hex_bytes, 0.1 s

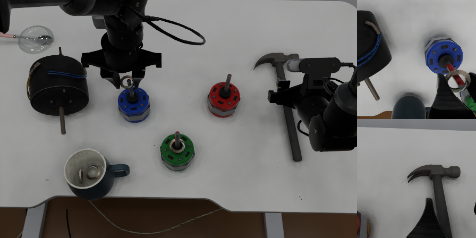R 259 612 407, -3 54 84, 100 0 3, 54. L -101 560 371, 0 100 0, 100 0 0, 31. Camera 685, 1 89 45, 100 -1 0

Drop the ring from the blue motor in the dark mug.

80080080080080080071675C7BF7F880E80381BCD3
